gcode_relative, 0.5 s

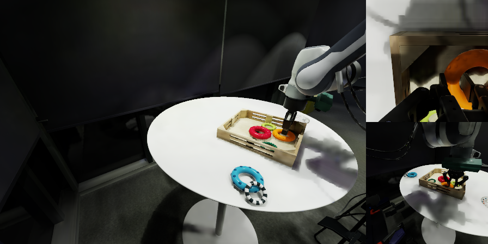R 553 -127 22, 0 0 -100, -31 95 0, 27. Camera 279 552 403, 77 -42 -48, -49 -87 -4

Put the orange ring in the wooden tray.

G91 G1 X1.2 Y-0.1 Z0.1 A0.1 B-0.1 C-0.2 S46.9
